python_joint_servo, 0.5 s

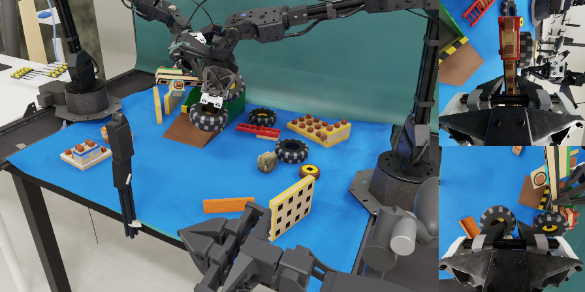R joints 17 6 8 -17 59 3, -72 -34 179, 16 37 -92, 91 30 28, 24. L joints 21 -6 32 -58 44 -3, 24 60 189, -39 -66 -65, -32 -56 76, 31. Camera -777 -448 546, 75 42 -51, 49 -87 0
right.servo_j([0.293, 0.101, 0.140, -0.304, 1.036, 0.047])
right.gripper.move(0.024)
left.servo_j([0.362, -0.109, 0.558, -1.007, 0.775, -0.057])
left.gripper.move(0.031)

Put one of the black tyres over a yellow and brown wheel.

right.servo_j([0.284, 0.520, -0.115, 0.013, 1.130, -0.074])
right.gripper.move(0.000)
left.gripper.move(0.000)
